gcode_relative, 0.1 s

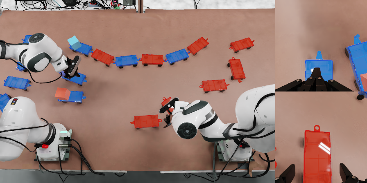R 134 -186 85, 45 -7 -89, 54 -77 34, 88. L 367 415 88, -7 -19 -98, -94 34 0, 0. Camera -93 17 1041, 34 1 -94, 0 -100 -1

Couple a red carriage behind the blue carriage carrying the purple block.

T1 G91 G1 X0.7 Y-1.3 Z-4.1 A0.0 B0.0 C0.0 S89.0
T2 G91 G1 X0.3 Y-0.1 Z-4.1 A0.0 B0.0 C0.0 S0.4
